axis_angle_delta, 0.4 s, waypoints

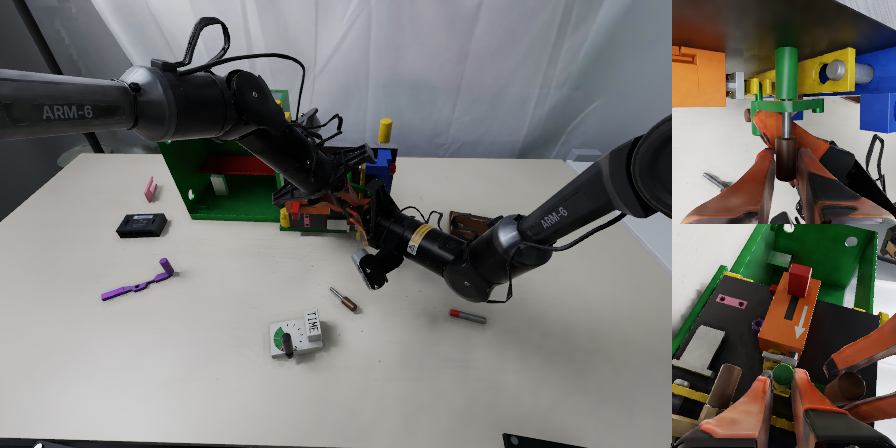R 377 -41 134, 72 67 -17, -2 27 96, 13. L 358 -28 171, 26 -55 -80, -6 -83 55, 13. Camera -14 -12 481, 72 0 -70, 0 -100 0

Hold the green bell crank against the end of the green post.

right position: 0.0 0.0 0.0; gripper: 0.0
left position: 0.6 0.0 0.2; rotation: -0.82 0.48 -0.30 0.1; gripper: 0.0
